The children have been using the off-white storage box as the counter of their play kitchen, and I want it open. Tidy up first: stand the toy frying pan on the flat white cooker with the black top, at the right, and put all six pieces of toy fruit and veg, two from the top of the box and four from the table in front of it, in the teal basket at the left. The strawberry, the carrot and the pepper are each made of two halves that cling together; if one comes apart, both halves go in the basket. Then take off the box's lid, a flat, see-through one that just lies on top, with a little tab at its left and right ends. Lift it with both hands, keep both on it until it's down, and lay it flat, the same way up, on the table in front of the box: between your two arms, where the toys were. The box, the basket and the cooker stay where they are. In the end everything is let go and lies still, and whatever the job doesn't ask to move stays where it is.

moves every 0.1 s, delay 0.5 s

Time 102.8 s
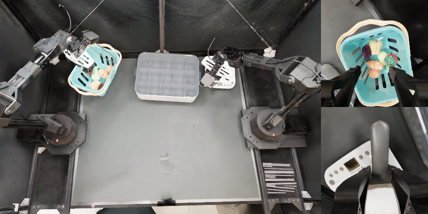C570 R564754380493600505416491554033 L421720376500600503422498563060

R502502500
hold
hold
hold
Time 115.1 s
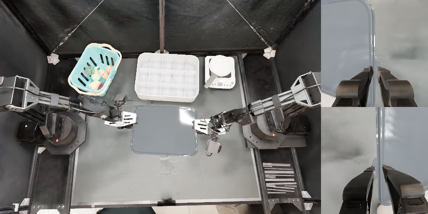C570 R542758312460592501408460502020 L468757322533594499406533510016

R497507500 L502508501
R497507500 L502508501
R496505500 L503506501
R496502500 L502503501
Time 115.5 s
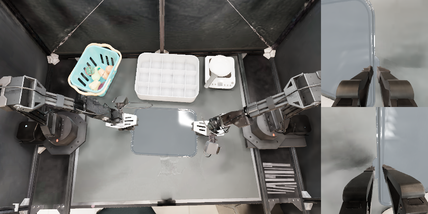C570 R542763311460592501408460502020 L468762322533594499406533510016

R496501500 L503502501
R496501500 L502502501
R497502500 L502502501
R496501500 L502502501
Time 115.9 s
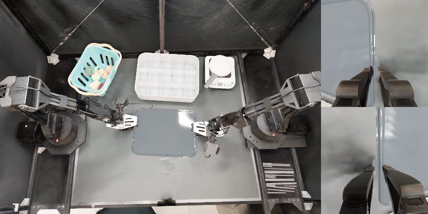C570 R542765311460592501408460502020 L468765322533594499406533510016

R496501500 L502502501
R496502500 L502502501
R496502500 L502502501
R496501500 L502502501
R496501500 L502502501
R496501500 L502502501
R496501500 L502502501
R496501500 L502502501
R498501500499500501515 L500502501500500499518
R500500500500500501516 L498501502500501499518
R502501500500501500511 L497501501500500500513
R502501499 L496501502
R503501499 L496501502
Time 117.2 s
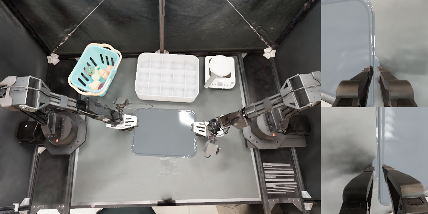C570 R542765311460592501409460502020 L468765322533594499406533510016

R503501499 L496501502
R502495499 L497495502
R502489500 L497488502
R502478500 L497477502
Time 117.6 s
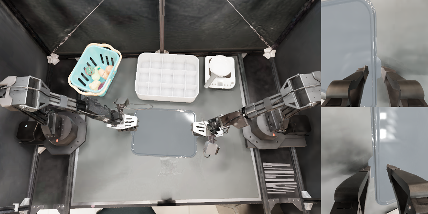C570 R541765311458591501409458501033 L469765321535594498407535511033

R501468499 L498469502
R503458498 L496459503
R506451497499501503500 L492452503
R509444497499501503500 L488447504
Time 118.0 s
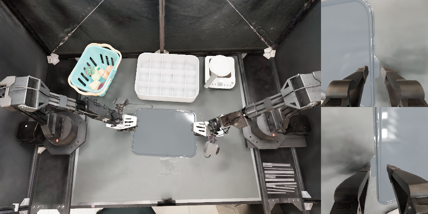C570 R542765311460591501409460501034 L468764321534594498406534511033

R512441496499500503500 L485443504
R506458497 L491461505
R499477498 L498481504
R494490499 L503492503
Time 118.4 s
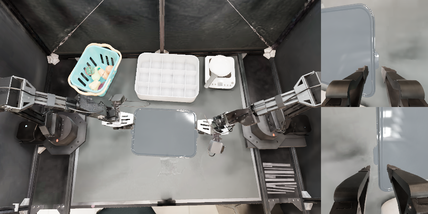C570 R546755312462592502408461502034 L464754321533595498406533511033

R493492498 L504495503
R492493499 L505495503
R492493499 L505496503
R494495499 L505496503
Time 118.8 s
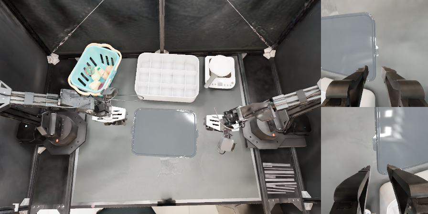C570 R551740311461592502408461502034 L459740321533594498406533512033

R496496499 L502498502
R498498500
hold
hold
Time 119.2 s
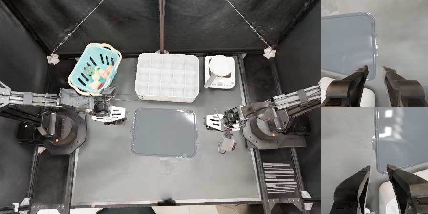C570 R551739311460592502408460502034 L459739322533594498406533511033

hold
hold
hold
hold
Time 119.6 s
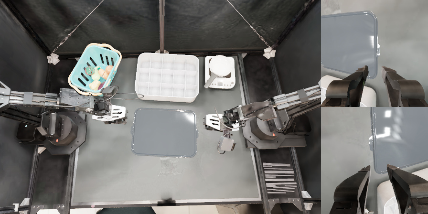C570 R550738311459591501409459502034 L460738322534594499407534511033

hold
hold
hold
hold
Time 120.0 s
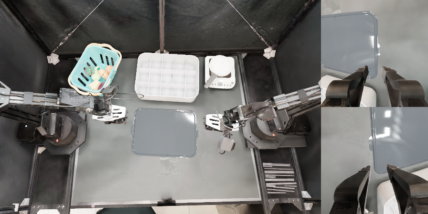C570 R550738311459591501409459502034 L460738322534594499407534511033

hold
hold
hold
hold
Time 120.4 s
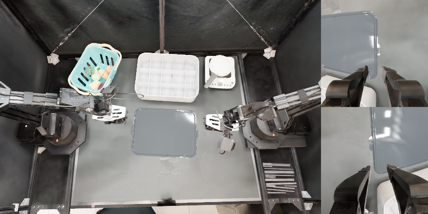C570 R550738311459591501409459502034 L460738322534594499407534511033

done
